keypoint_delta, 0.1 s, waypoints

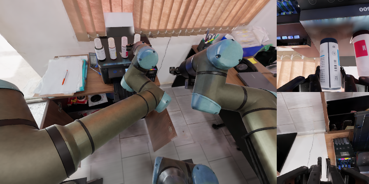R 230 423 415, -2 82 57, -100 0 -3, 10. L 18 402 605, -12 43 90, -99 0 -13, 37. Camera 988, 6 83 56, 100 -7 0

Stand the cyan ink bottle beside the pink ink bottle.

R500501499495500502504500502 L499516508536499505463499495
